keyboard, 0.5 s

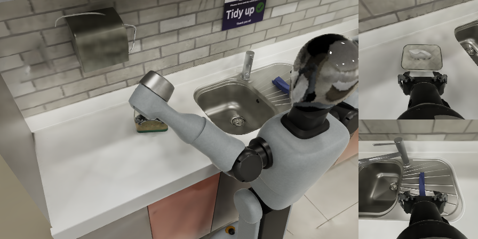R 678 952 1272, -22 88 42, 88 0 47, 101. L -128 989 945, -4 91 40, 99 0 10, 99. Camera 1056, 1 71 70, 100 -1 0

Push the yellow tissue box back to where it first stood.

L> d10 r1 w35 i4 q16 j1
